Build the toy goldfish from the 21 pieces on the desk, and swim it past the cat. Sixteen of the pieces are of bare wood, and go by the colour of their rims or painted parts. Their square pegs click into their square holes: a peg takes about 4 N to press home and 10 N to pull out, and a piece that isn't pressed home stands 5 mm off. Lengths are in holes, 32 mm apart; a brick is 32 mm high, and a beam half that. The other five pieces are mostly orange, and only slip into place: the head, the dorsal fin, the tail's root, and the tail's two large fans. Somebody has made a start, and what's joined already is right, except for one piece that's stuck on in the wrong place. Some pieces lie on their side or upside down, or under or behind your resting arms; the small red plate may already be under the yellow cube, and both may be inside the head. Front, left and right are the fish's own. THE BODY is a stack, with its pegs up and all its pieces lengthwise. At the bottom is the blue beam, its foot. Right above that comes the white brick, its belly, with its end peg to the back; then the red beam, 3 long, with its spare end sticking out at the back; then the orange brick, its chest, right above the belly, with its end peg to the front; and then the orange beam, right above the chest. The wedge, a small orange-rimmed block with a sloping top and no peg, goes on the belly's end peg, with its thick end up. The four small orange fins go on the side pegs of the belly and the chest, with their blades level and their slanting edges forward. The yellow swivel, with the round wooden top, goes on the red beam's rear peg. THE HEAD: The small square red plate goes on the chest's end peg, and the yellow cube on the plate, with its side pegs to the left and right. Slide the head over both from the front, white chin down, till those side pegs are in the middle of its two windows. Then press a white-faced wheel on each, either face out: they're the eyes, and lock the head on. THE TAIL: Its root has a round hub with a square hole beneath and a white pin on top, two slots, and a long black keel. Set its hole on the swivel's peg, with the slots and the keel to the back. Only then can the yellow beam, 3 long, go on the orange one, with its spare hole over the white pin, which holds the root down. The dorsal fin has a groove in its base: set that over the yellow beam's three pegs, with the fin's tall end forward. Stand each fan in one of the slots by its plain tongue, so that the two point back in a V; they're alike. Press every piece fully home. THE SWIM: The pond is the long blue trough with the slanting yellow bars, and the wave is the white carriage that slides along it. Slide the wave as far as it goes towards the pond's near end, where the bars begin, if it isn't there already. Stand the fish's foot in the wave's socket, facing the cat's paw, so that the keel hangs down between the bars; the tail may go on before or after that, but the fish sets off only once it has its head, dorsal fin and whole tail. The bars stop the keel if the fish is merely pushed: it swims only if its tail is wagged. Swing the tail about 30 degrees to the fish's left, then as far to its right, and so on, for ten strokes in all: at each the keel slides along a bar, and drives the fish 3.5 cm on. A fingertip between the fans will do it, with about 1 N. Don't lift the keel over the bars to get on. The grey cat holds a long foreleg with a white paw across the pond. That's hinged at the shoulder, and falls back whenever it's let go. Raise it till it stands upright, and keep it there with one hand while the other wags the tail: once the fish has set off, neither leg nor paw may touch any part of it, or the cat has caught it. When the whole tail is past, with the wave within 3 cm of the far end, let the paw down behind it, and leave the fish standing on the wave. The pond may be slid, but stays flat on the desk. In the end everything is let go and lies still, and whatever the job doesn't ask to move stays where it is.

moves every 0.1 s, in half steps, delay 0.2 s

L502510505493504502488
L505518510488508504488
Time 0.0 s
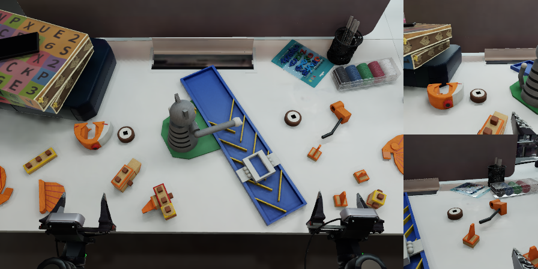C562 R577693314503504600600507497088 L428689313503498600600503497088

L511526517481514506493
L516526521480518510500
L519526524475522510500
L518526526473524511500
L520524526473526511500
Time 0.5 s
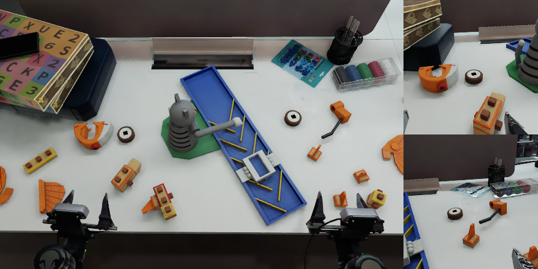C562 R577693314503504600600507497088 L428695316508512599600505491077

L520526526472526513500
L518530528471526511500
L516536527469526510500
L518540526469528510500
L521540524469528510500
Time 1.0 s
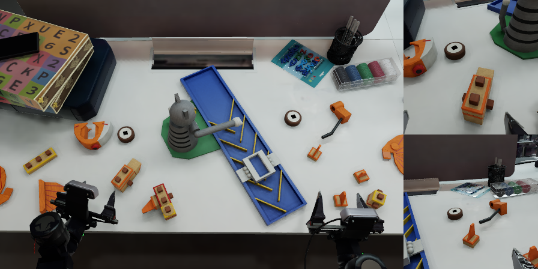C562 R577693314503504600600507497088 L432704323524541588595507470077

L518542521472524507500
L515542516476520506500
L513536511483518505500
L512522508489514502500
L511516506491512501500
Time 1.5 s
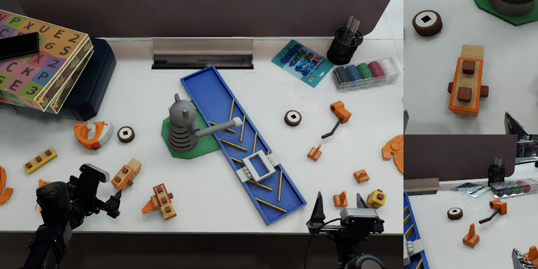C562 R577693314503504600600507497088 L434714329534562570589503454077

L511514504493510502500
L509516503493508502500
L509514503494508500500
L507512505494506500500
L507512505494506500500
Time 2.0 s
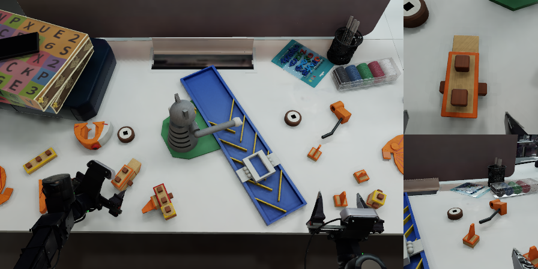C562 R577693314503504600600507497088 L435719331537568563586501448077

L508510503496506501500
L506506500497506501500
L504500499
hold
hold
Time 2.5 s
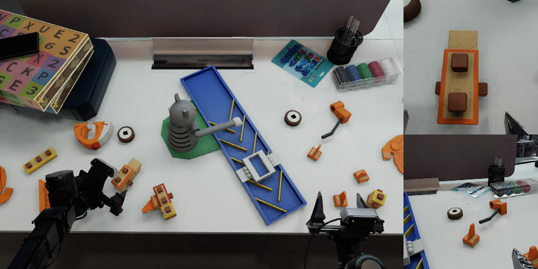C562 R577693314503504600600507497088 L436722332538571560584500446077

hold
hold
hold
hold
L509512510
L517524519499500497500
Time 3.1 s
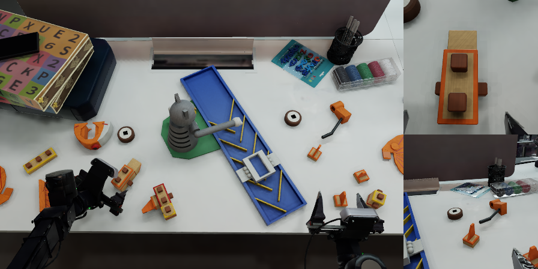C562 R577693314503504600600507497088 L436721332538571559584500445077

L511518517
L507514517
L505516517
L505516517
L503512516
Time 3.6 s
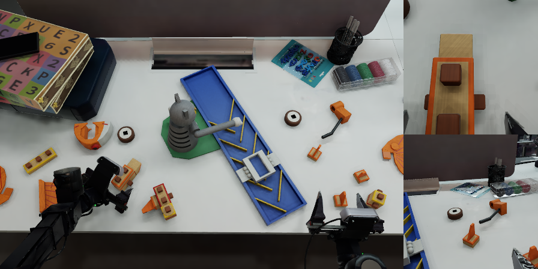C562 R577693314503504600600507497088 L439726334540571558583499444077

L500506511
L500504511
L502508511
L502510513
L502508513
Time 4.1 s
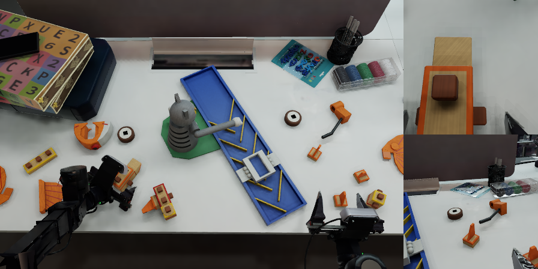C562 R577693314503504600600507497088 L441728336540571558583499444077

L500504511
L498502506
L496498505
L497500503
L497500503
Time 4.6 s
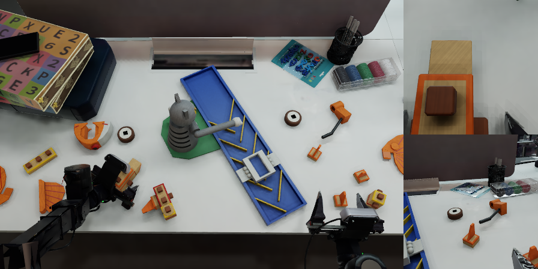C562 R577693314503504600600507497088 L442730338540571558583499444077

L497500503
hold
hold
hold
hold
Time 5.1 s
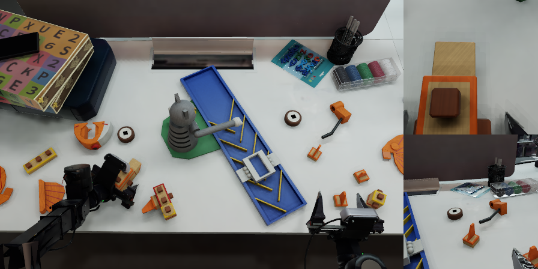C562 R577693314503504600600507497088 L441730338539571559583499445077

R500500500500500500465 L500500500500500500460
R500500500500500500465 L500500500500500500460
R500500500500500500478 L500500500500500500460
L500500500500500500460
L500500500500500500460
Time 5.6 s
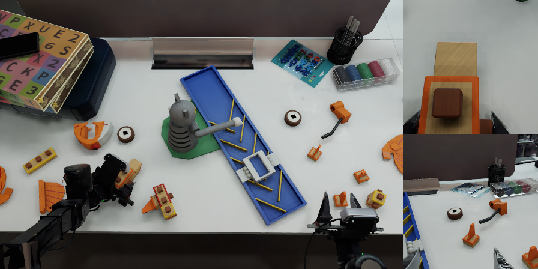C562 R577693314503504600600507497056 L441730338539571559584500445054

L500500500500500500460
hold
R485498501500492500500 L501478498
R470496502500486500500 L501456498
R452492504501476503500 L510434497501508498490
R443484505503472503500 L519426494499516497490
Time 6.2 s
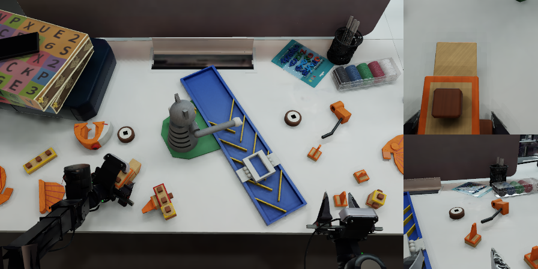C562 R576693314500505600600507500053 L441728338539571559584500445054

R461482503506480502500 L520454490497516497490
R454478505506478502500 L531462485498526495490
R436478507505470504500 L541458481498536493490
R450478503505476504500 L536462487500530494490
R450474503507476505500 L537470486500530494490
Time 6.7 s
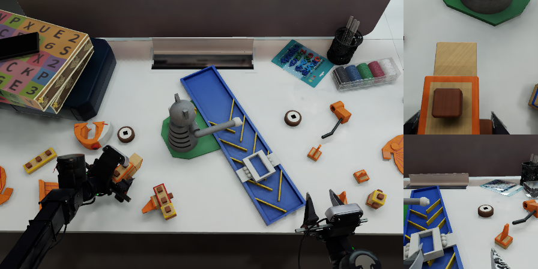C562 R564693315480506598598508519053 L445716337546571553577497436054

R438476508505470504500 L543472481498536493490
R450478503507476505500 L534476487499530491490
R448472503509474505500 L538480484499532491490
R437476505506468506500 L543480481499536491490
R450480503505476504500 L535480485501528492490
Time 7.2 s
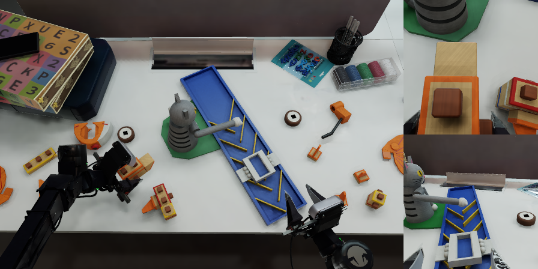C562 R551691316460505592591509539053 L452710335560569540561494421054

R448476503507474505500 L536482481499530491490
R435480504507468505500 L541480481499538491490
R449482501507474505500 L534482482499530491490
R447480500508474507500 L537484479500530489490
R435486504506470506500 L543482479500536489490
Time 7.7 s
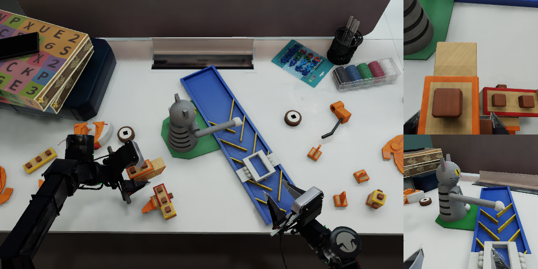C562 R538690317440504580580511559053 L460707333570567524540491409054

R449486501504476506500 L536484483500530489490
R449486499507476505500 L535482480498530489490
R436496501505468504500 L542480479498536487490
R449496499505474504500 L535480480498528487490
R449492499506474506500 L533478478498528487490
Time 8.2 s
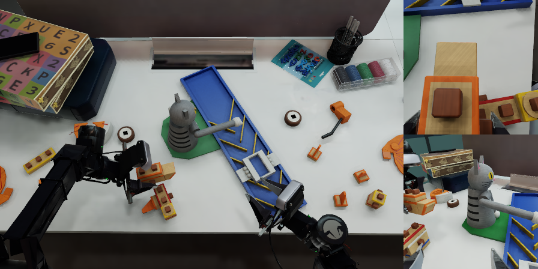C562 R525691318425503566565512575053 L467705331576564507519489402054

R441500500506470506500 L539476480498532487490
R452500498504476506500 L535478480498528487490
R458494498506478506500 L529478478496526488490
R458494500505478504500 L528474482496524488490
R458498498503478503500 L528474480496522488490
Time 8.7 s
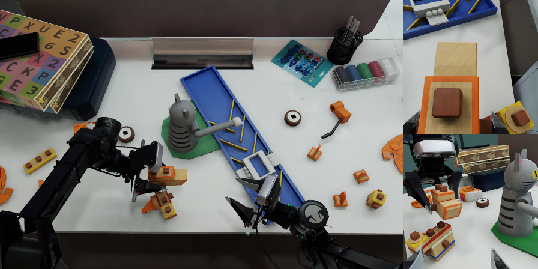C562 R513693318412500548548513587053 L474703328579560490496488401054

R467498497503484503500 L524476481495518490490
R475498498501488503500 L520478486497514490490
R479496499501488503500 L517480487497512490490
R481498500501490503500 L515482488497510490490
R482498498501490503500 L513482488494510492490
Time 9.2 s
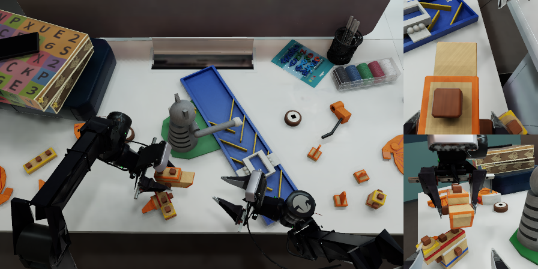C562 R506694318407498537536512592053 L479700326579558478482488402054

R484498498501492503500 L515482488494510492490
R484498498501492503500 L515480488494508492490
R486498497501492503500 L512482490496506492490
R492496497 L510484491496504492490
R496494499 L507486492496502492490
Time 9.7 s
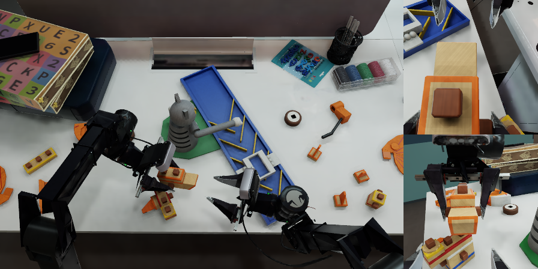C562 R501694318404498529529513595053 L481699325578556472474488404054

R498494499 L505486493496500494490
R498496499 L505486493496500494490
L505486493496500494490
L504490495496500494490
L503492497
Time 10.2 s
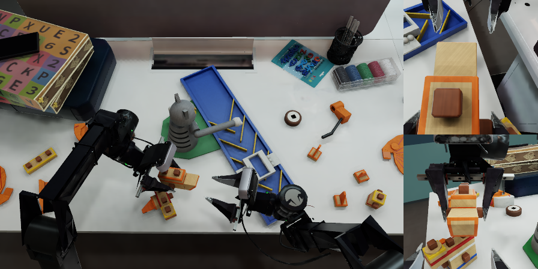C562 R501694318404497528527512595053 L482698325578555470472488405054

L501496498
hold
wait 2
R492494504499500491500
R483488507496498482500
R479490512494498476500
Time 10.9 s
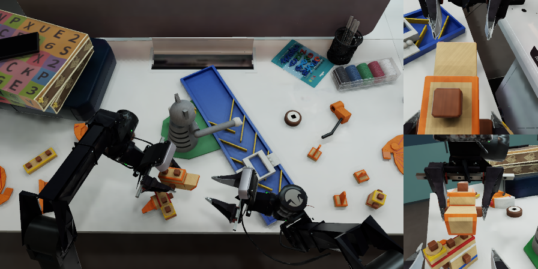C562 R501694318404497528527512595053 L482697324579553470472487405054

R481502512490500473500
R478510509492500480500
R478512507495500490500
R479512505
R483508507
